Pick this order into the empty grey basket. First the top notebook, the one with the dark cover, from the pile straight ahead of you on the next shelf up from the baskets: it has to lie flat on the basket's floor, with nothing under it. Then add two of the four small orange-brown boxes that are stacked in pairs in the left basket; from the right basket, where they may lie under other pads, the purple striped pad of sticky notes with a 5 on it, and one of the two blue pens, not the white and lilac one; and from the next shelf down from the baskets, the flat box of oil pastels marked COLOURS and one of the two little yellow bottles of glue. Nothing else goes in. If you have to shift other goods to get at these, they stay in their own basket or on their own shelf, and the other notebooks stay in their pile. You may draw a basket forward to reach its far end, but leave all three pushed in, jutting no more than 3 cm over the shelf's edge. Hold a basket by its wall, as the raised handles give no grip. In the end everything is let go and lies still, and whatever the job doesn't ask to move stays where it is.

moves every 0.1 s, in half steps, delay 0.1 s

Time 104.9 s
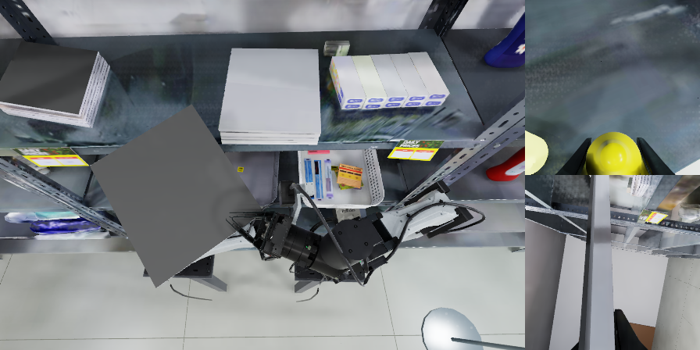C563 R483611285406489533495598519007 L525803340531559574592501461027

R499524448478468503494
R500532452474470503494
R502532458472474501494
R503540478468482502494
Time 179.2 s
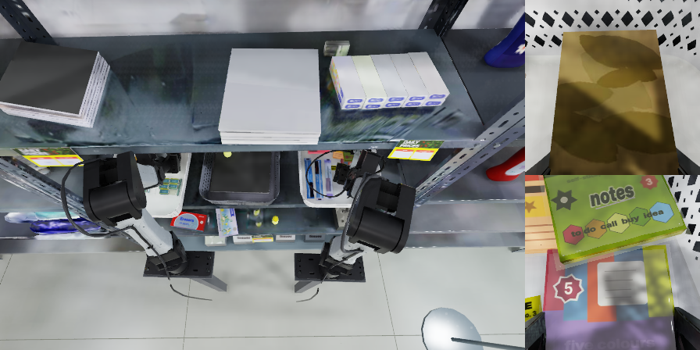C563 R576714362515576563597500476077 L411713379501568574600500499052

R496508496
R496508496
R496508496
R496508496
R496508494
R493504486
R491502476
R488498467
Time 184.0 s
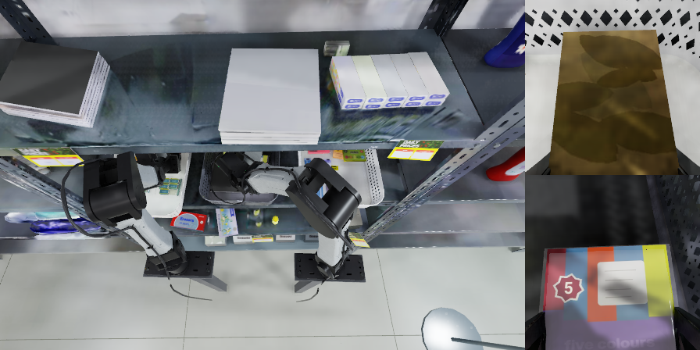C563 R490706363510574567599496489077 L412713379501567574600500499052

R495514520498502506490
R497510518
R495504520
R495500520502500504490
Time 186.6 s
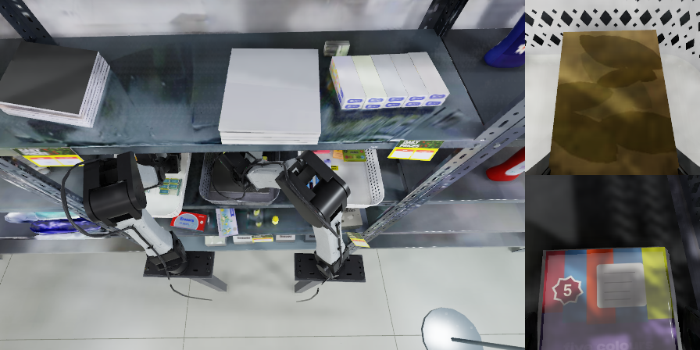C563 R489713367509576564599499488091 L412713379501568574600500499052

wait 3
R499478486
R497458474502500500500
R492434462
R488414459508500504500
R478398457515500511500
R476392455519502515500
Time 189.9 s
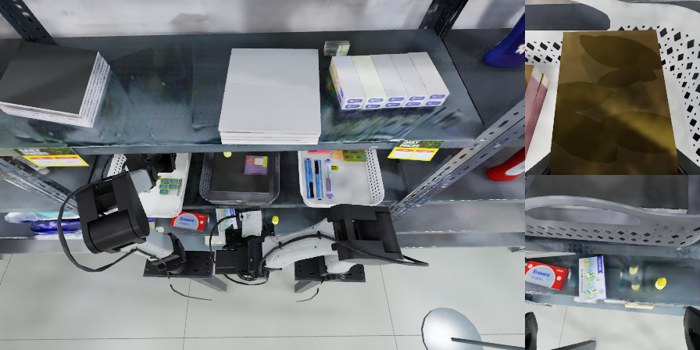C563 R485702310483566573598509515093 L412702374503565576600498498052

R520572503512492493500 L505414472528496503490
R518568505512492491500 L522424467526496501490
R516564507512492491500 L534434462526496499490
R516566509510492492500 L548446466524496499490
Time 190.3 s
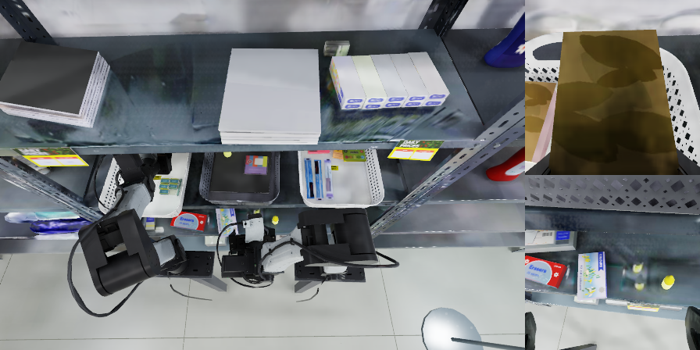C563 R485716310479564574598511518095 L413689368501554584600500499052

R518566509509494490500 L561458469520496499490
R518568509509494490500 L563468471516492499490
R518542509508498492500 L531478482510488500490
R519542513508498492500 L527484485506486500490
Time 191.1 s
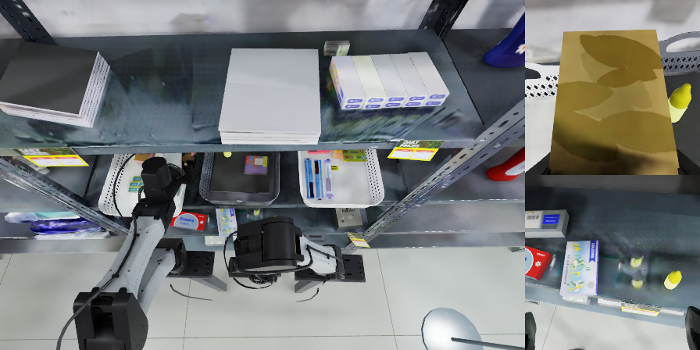C563 R487740312478563575597506523095 L438679358510541591599499490052

R483552517 L531498488496484502490
R485572521502498498500 L551494485496488502490
R497552514502498494500 L524480497502484500490
R491548516500498494500 L522476503500480500490
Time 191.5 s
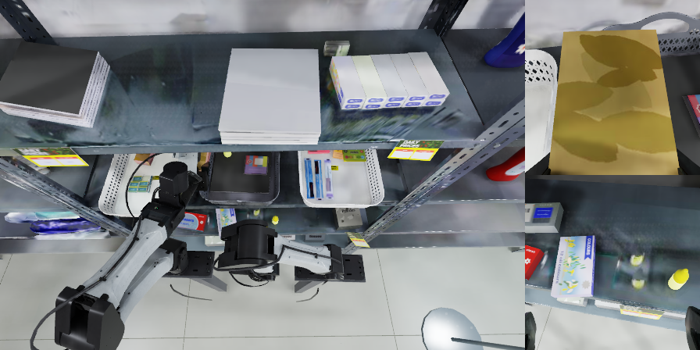C563 R486751315478562575597505523095 L449682354512547588599500487052

R475550521500498498500 L536478504496482500490
R469566528 L556478503492486500490
R483548519 L533476510498482498490
R479544521498496494500 L523484517498480498490
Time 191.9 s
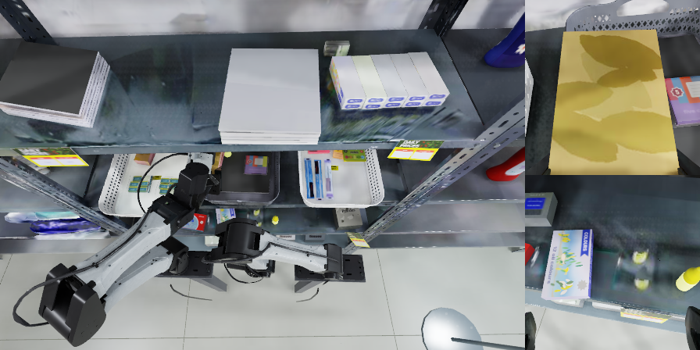C563 R482761319479563575597504523095 L458685350512555583599501485052

R467546528496498496500 L525498519492480498490
R456556536 L539510518484482501490
R469540524 L527500519492484498490
R469540522498496496500 L515502525496484496490
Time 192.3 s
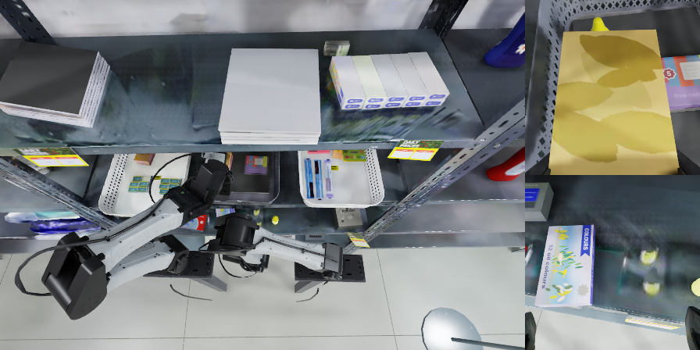C563 R478769324481565574597504522095 L463690350508564576599502488052

R461542528496498496500 L507510528494484498490
R452552536496498496500 L509526530488486501490
R467536524 L509514528494488500490
R467538520496498496500 L505510530498490498490
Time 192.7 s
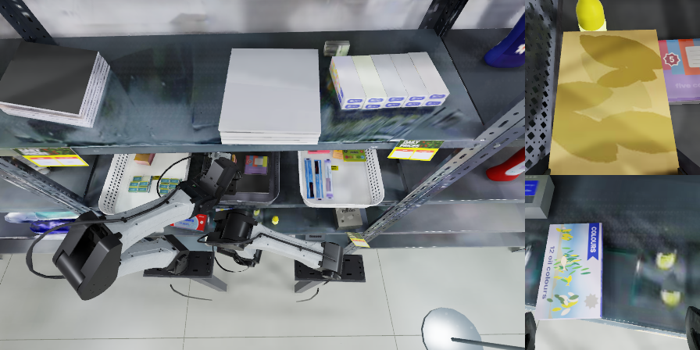C563 R471778330481566573597503522095 L466697350504573569600502491052

R461544522496500494500 L502510534502490498490
R451548530 L500514538502492498490
R465532522 L498508532502492498490
R471526513500500498500 L495510530504492500490
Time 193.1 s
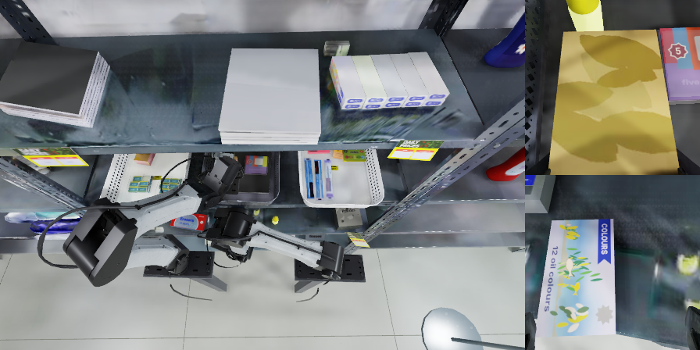C563 R465785333483568571598501522095 L467701352504575566600501492052

R474526509 L497512530506494500490
R471526511500500496500 L493516526504494502490
R477520511 L489520521502494504490
R482514509 L487518517502494506490
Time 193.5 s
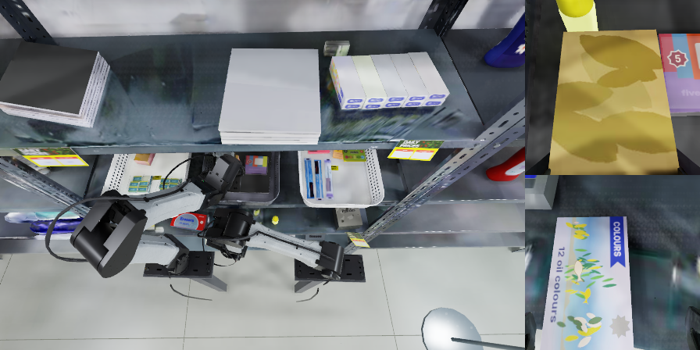C563 R460790336484569571598500522095 L468704355506575566600498493052

R486512505 L485520515502494506490
R488512503 L485518515502494506490
R488512503 L483520515502494506490
R486510503 L483520515502494508490
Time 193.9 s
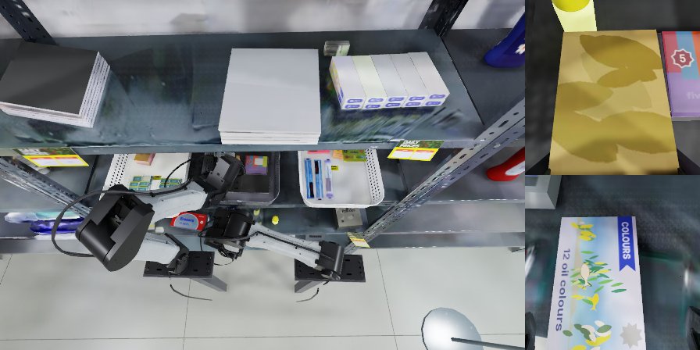C563 R457792337484569571598500522095 L469706356506575566600498493052

R486510505500502498500 L483522513502494508490
R488508503 L485518513502494508490
R492504502 L483512511502494506490
L483506511502494506490
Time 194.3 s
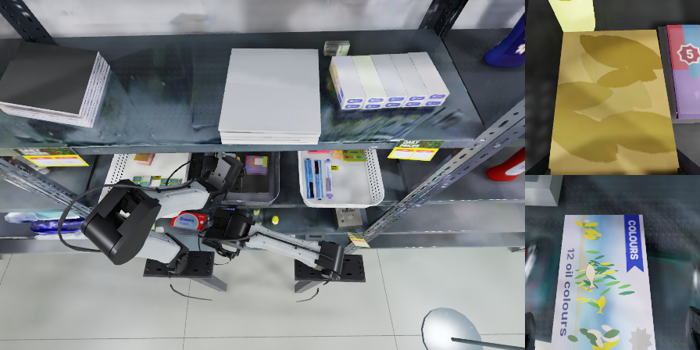C563 R455794338485569571598499522095 L469709356506576565600498493052

L485504511504494506490
L485502511504496506490
L485502511504496506490
L485502511504494506490
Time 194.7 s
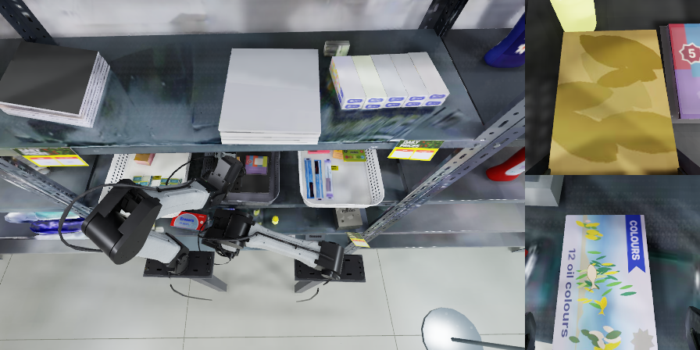C563 R455794338485569571598498522095 L469709356506576565600498493052

L485502511504494506490
L485502513504494506490
L485502513504494506490
L485502511504494506490
L485502511504494506490
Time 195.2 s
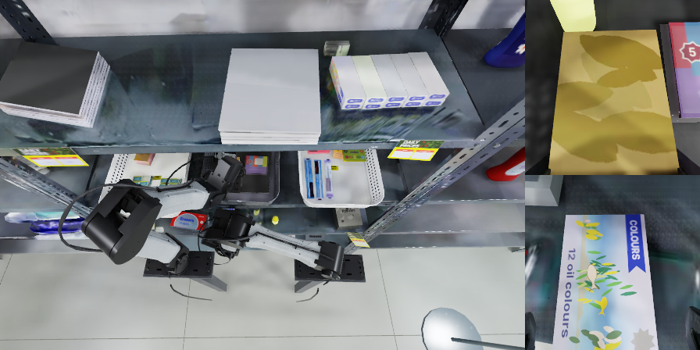C563 R455794338485569571598499522095 L468710356506576565600498493052

L485502511504494506490
L485502513504494506490
L485502513504494506490
L486502509502494506490
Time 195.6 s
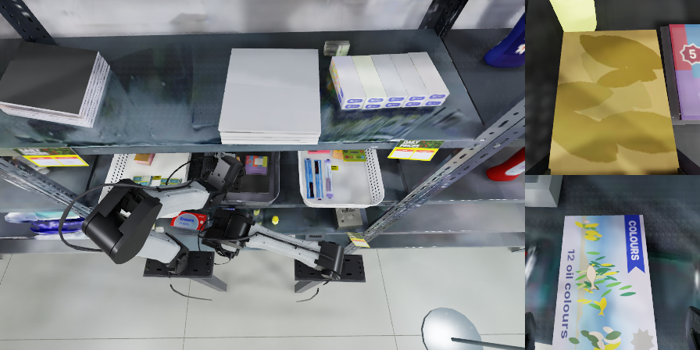C563 R455794338486569571598499521095 L468710357506576565600498493052

L486500509504494506490
L486500509504494506490
L486500509504494506490
L486500509504494506490
L486500509504494506490
L488502507502496506490
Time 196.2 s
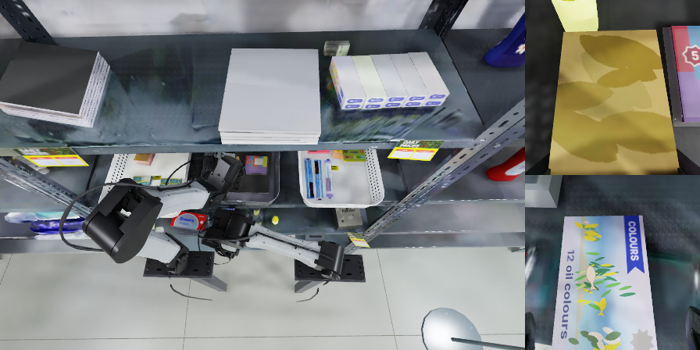C563 R455794338486569571598499521095 L468710357505575566600499494052

L490500504
L494500504
L496498502
hold
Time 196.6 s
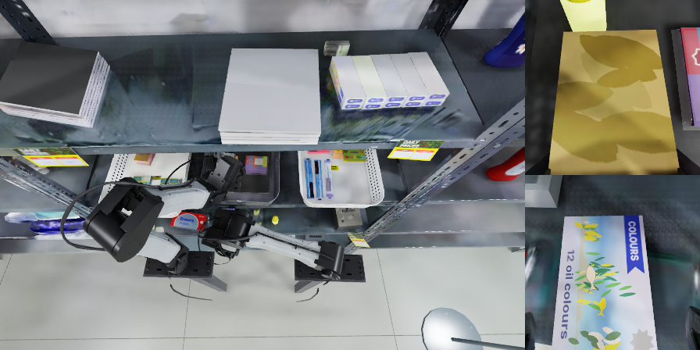C563 R455794338486569571598499521095 L467710357503575566600500495052

hold
R494504502502500500500 L498500502500500500515
R488508509504502502500 L498500502500500502515
R490508506 L500500502500500500513
R498504504
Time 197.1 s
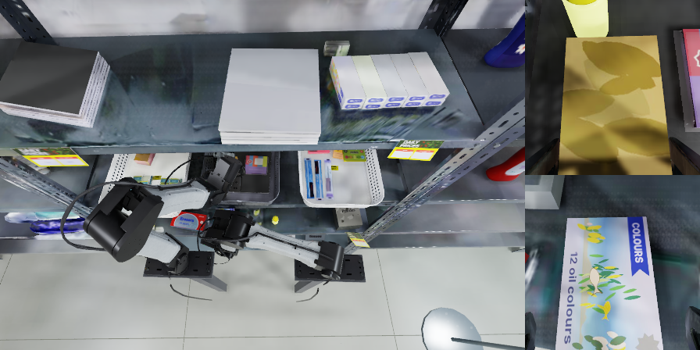C563 R454795339485568572598499521095 L467710358502575566600501495065

R500518506 L501480488
R499534512 L501460476502500500500
R501548514 L504432468
R505552516 L510414467510500494500
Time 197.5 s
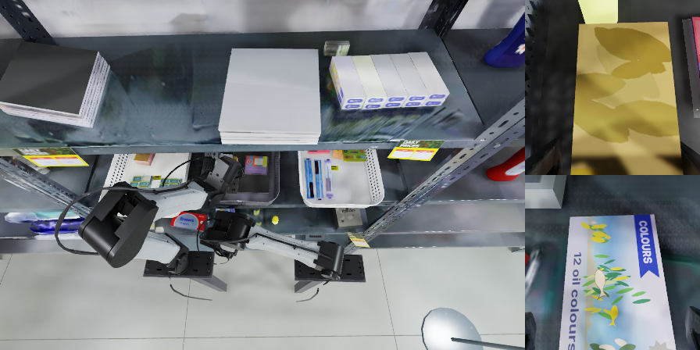C563 R452799340485567572598500520095 L465708354500576565600504496065

R505544516 L510410465511500489500
R501534514 L511402469513500485500
R499520512 L511418479513498485500
R496514510 L497428476509500486500
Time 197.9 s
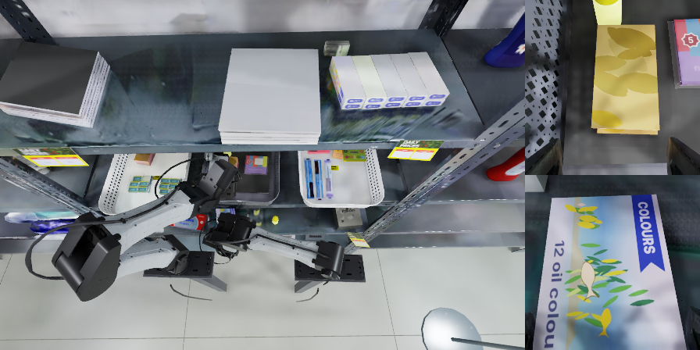C563 R453806341486567573598500519095 L463697347501575566600503495065

R498516510 L480436465505500486500
R498518508 L472430455503502484500
R502516506 L489446473503504484500
R502510504 L481456475499504484509
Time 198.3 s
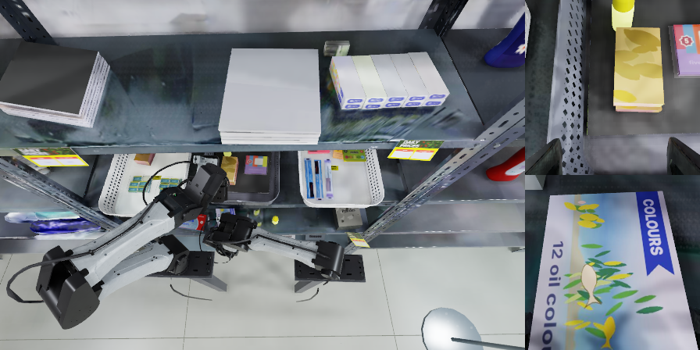C563 R452808342486567573598500519095 L458689341502574567600501495065

R500504504 L466464466493504486509
R498502504 L454462456491506486500
R498502504 L476462469497510486500
R498502504 L478468469495512486505
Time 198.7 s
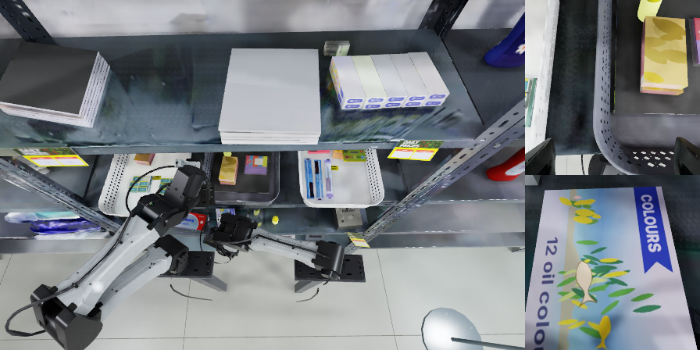C563 R453809342486567573598499519095 L448685334503576565600496500074

L466474464489512489505
L466474464490512491500
R498502502498498498460 L472470465492516490500
R498502500498498498460 L472474463490518491500
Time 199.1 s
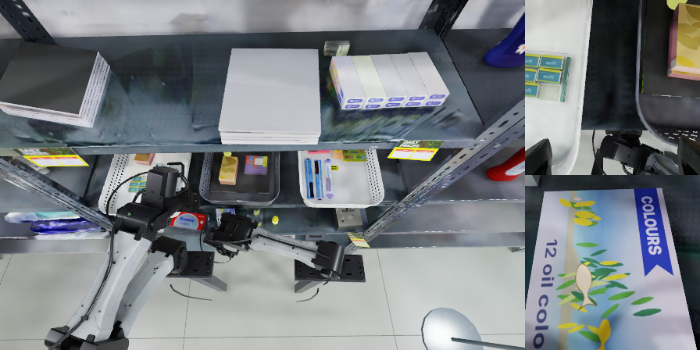C563 R453809343486567573598499520090 L437683328501580560600495505078

R500502498498498498460 L468474466492518492507
R500502498498498500460 L474472469496520492507
R500502498498498500460 L477474473498524494507
L475476475500524496500
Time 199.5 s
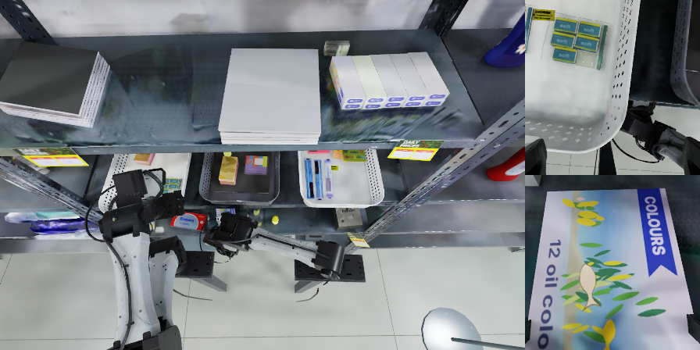C563 R453809343486567573598499520085 L426683320499586550599494513086

L469478478502526498500
L463478482506526500500
L453480486512528501500
L445482489514528503500
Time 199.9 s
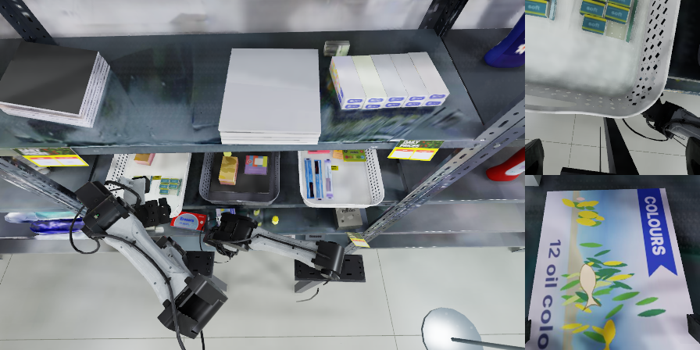C563 R453809343486567573598499520085 L419683313500590544598492517089

L462482498516530507500
L456482502521530511500
L444484501523526513500
L430488499525524511500
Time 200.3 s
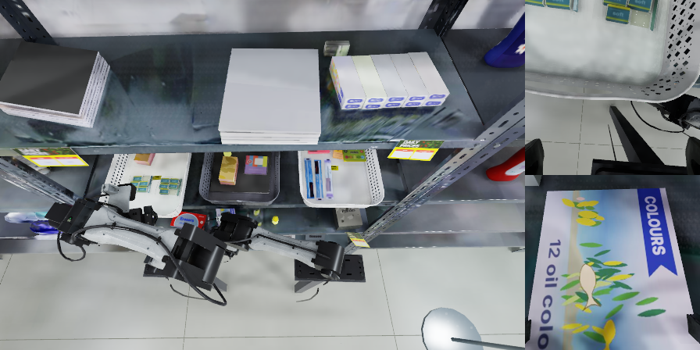C563 R453809343486567573598499520085 L408684308502590544599492511089

L442514505527526515500
L458536510527524519500
L481546515525522513500
L503554520522516505500
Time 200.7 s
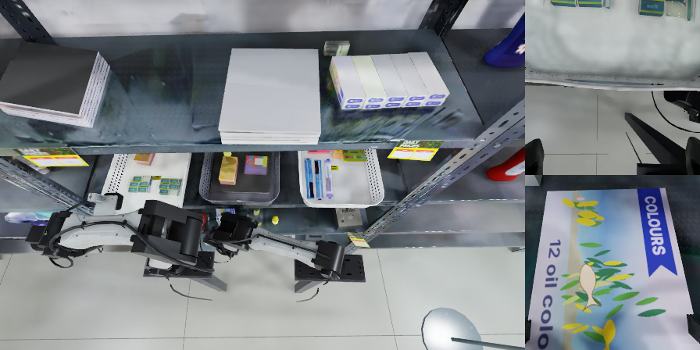C563 R453809343486567573598499520085 L397690306501587549600497503089

L511560523520512503500
L515552529518506499500
L516542533516504495500
L514520541514502493500
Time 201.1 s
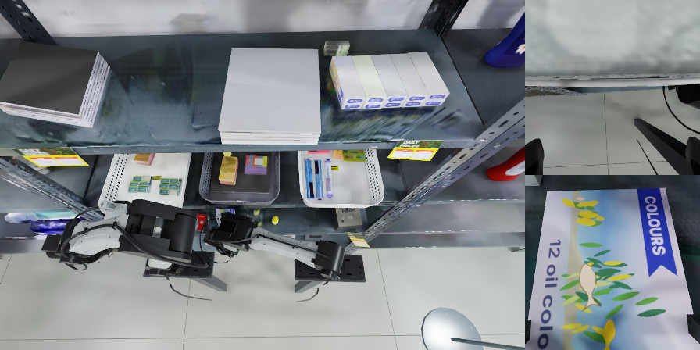C563 R453809343486567573598499520085 L397700306500585552600502498089

L516504547514500491500
L514494549514498491500
L514492549512496491500
L514490549512496491500
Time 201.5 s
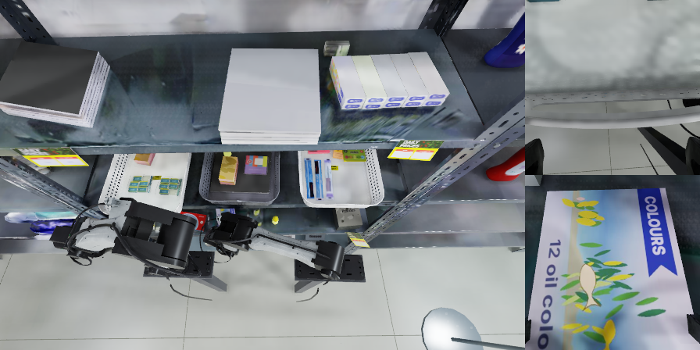C563 R453809343486567573598499520085 L397704311500585553600503495089

L516492549512496491500
L516494547509496490500
L518494547509496490500
L516492549509496490500
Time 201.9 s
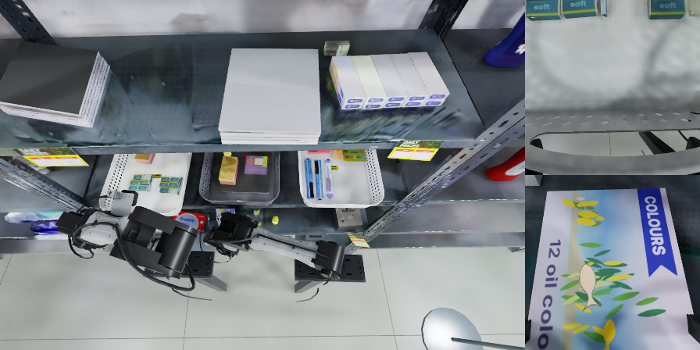C563 R453809343486567573598499520085 L397704317499584554600504495089

L518492549509496490500
L519494551507498490500
L519496551507498488500
L518496537507498488500
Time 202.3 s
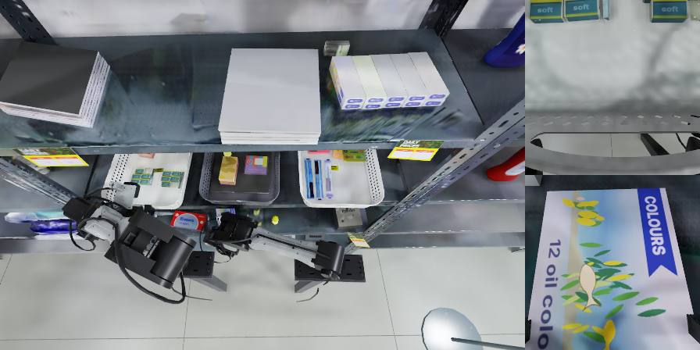C563 R453809343486567573598499520085 L397704324498584555600505496089

L518496535507498488500
L516494537505498490500
L516494537505498490500
L515494529505498490500
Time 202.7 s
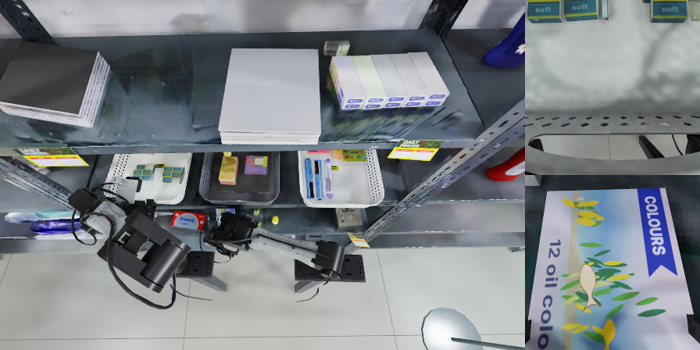C563 R453809343486567573598499520085 L397704328499584554600503497089

L511492527508500492500
L511490529508500492500
L512490531508502494500
L512490533508502494500
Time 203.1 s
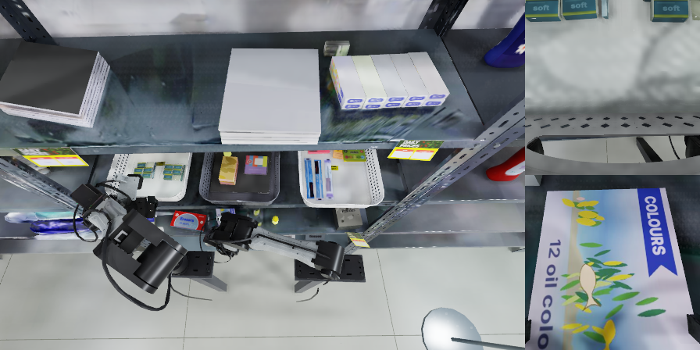C563 R453809343486567573598499520085 L398705330499584554600502498089

L512488531508502494500
L511488525506502494500
L509486520508502494500
L507486520508502494500
